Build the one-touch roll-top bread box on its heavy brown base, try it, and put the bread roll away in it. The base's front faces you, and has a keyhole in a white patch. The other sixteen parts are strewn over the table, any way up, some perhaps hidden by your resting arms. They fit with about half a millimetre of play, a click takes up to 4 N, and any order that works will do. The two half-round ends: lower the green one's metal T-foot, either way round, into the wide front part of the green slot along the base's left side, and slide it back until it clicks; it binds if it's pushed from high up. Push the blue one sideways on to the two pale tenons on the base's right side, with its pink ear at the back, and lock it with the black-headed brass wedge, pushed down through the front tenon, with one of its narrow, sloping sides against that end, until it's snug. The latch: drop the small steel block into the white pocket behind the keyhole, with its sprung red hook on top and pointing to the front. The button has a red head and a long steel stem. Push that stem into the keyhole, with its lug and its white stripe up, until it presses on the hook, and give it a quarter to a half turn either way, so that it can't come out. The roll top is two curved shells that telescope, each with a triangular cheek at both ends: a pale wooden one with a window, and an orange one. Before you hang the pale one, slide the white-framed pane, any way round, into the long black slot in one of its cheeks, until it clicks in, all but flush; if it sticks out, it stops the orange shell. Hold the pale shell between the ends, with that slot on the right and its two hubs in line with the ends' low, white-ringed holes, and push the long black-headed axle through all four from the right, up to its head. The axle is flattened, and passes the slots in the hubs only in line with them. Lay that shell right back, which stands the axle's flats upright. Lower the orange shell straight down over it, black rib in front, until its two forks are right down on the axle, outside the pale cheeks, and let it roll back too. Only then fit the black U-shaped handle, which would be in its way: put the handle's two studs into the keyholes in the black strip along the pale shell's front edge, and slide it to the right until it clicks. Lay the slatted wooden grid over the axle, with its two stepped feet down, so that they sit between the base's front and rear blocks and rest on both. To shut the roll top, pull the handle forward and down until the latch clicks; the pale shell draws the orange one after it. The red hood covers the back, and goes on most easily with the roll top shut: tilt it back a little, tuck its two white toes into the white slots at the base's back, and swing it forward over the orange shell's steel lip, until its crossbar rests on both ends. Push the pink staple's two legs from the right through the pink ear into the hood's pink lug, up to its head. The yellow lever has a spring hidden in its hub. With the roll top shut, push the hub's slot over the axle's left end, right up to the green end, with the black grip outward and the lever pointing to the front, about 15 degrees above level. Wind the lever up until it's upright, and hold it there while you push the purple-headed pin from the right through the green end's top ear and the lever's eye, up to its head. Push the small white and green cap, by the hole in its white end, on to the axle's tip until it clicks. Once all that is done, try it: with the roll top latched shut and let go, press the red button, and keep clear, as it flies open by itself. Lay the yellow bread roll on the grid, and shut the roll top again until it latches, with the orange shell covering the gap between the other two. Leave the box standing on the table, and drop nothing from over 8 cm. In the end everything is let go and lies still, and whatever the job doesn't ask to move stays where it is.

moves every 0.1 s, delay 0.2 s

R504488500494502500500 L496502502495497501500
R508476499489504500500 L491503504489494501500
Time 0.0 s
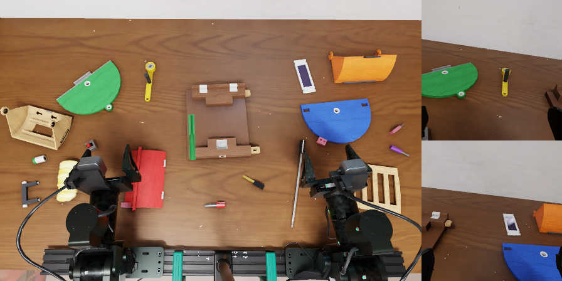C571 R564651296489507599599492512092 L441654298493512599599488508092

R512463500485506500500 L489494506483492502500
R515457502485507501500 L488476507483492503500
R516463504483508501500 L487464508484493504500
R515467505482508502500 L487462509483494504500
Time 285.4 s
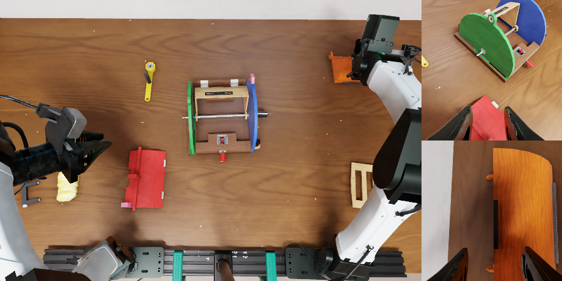C571 R612669368549567556503562422040 L446639297567556549568479430025

hold
hold
hold
hold
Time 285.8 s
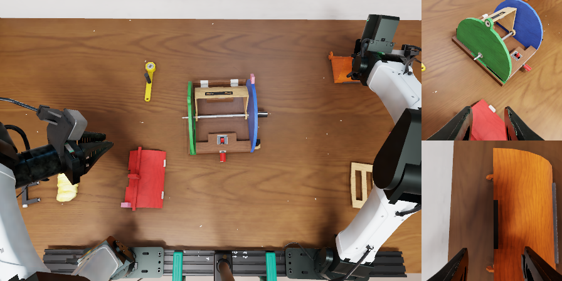C571 R612669368549567556503562422040 L447639297568553550568478430025

hold
R502503502
R503506503
R505507505
R506505506
R506502508
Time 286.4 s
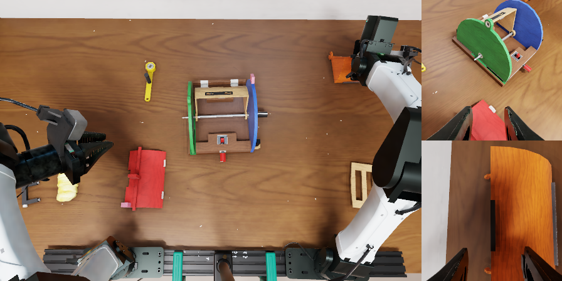C571 R612671369549568555503562421040 L447639297568553550568479430025

R505499510
R503497509
R503498508
R504498509
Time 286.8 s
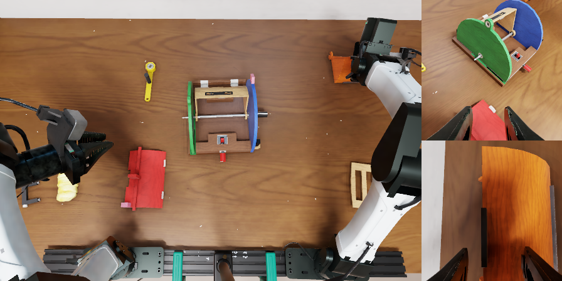C571 R614674370549568554502561421040 L447639297568553550568479430025

R504498508
R502497507
R500495505502498501500
R500494505502498501500
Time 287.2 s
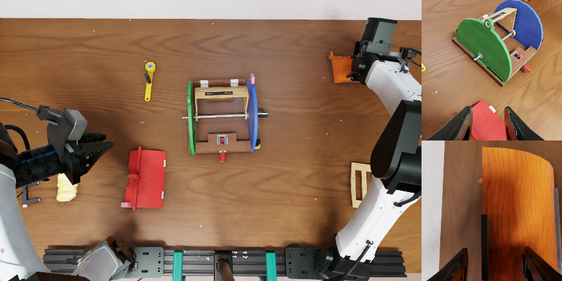C571 R615675371549568554502561421040 L447639297568553550568479430025

R500494505
R500494504
R499494504
R499497502
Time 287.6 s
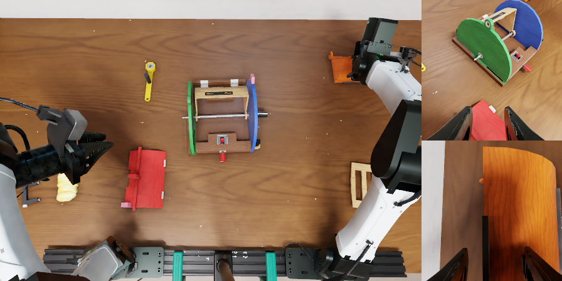C571 R615675371549568555502562421040 L447639297568553550568479430025

R500498501
hold
R500499500500500500460
R500499500500500500460
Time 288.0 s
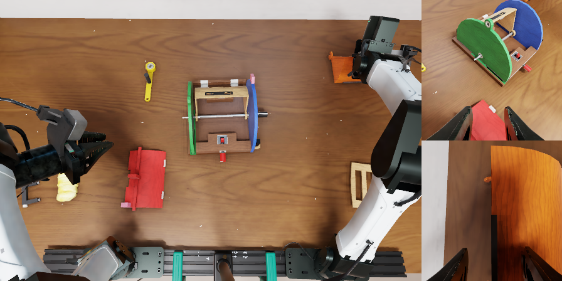C571 R615674372548568556503562422040 L447639297568553550568479430025

R500499500500500500485
R500504497
R500503497
R500503497
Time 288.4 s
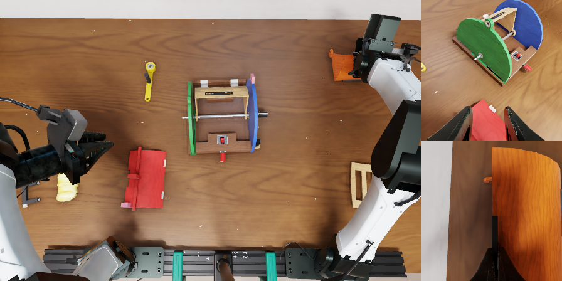C571 R615673373548567557503563423004 L447639297568553550568479430025

R500497497
R500491497
R500475499
R500460500
R501462502503500499497
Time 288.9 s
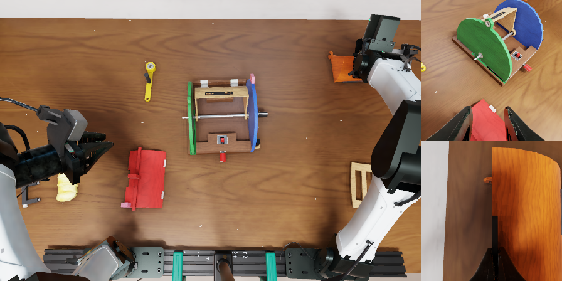C571 R615674372547569555503561421004 L447639297568553550568479430025

R501465505507500499497
R501467505507500498497
R501467505507500498497
R501467505507500498497
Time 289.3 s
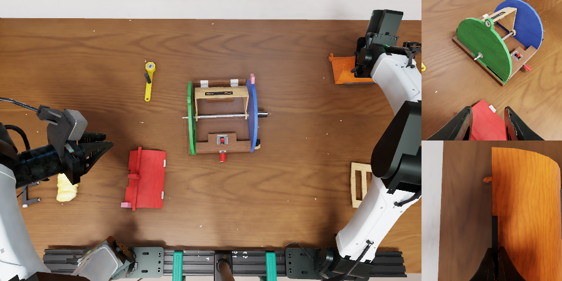C571 R615672371547572552503557418004 L447639297568553550568479430025

R501467505507500498497
R501470505507501499497
R501480503505501499497
R501493501
R500503500
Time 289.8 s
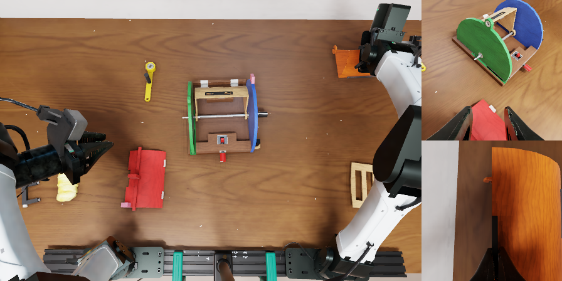C571 R615665372547568556504562422004 L447639297568553550568479430025

R500505500
R500505500
R500505500
R500505500
R500505500
R500505500
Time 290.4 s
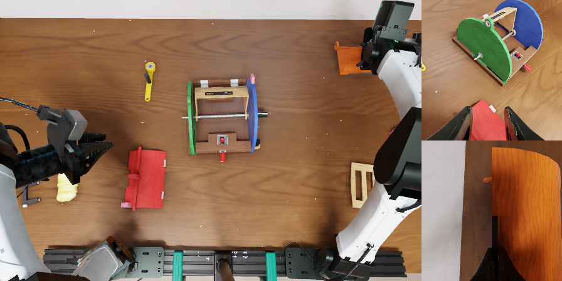C571 R615663372548567557503563422004 L447639297568553550568479430025

R500505500
R500505500
R499505500
R489498501497493498497
R478491503494487496497
R469485503492481494497
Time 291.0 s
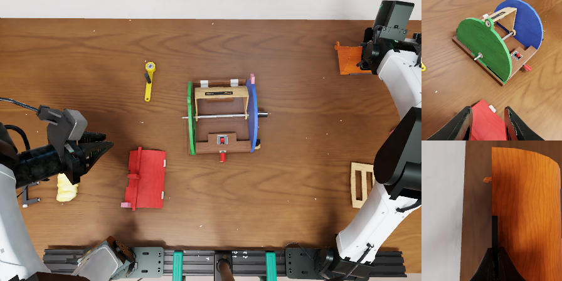C571 R615663372548567557503563423004 L447639297568553550568479430025

R461478505492476492497
R459473505493474491497
R460468503494473491497
R461464502495472491497
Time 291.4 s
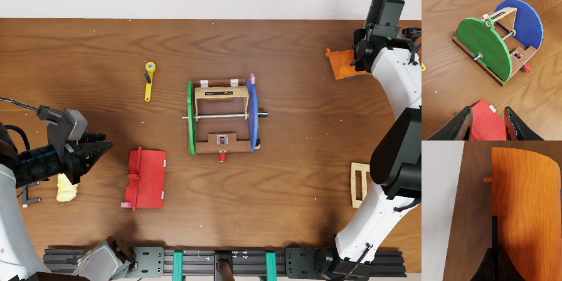C571 R608664372543571556518554418004 L447639297568553550568479430025

R461462501496472491497
R460464500496471490497
R459467499497471490497
R459469497497471490497
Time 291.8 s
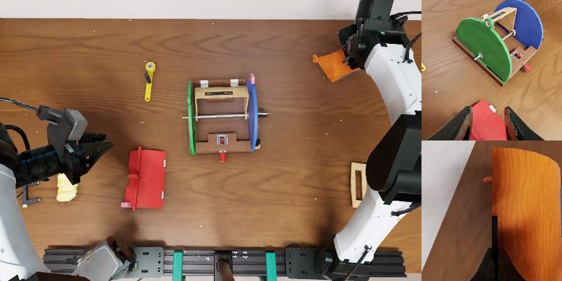C571 R597659372535573559542544421004 L447639297568553550568479430025

R459470495496471490497
R460470493496471490497
R460470494498471491497
R460469493499471491497
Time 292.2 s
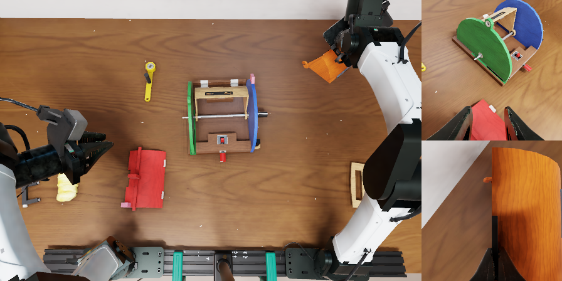C571 R587655372528574561563534430004 L447639297568553550568479430025

R460468491499471491497
R460469490499470490497
R460469490500470490497
R461470488501470491497
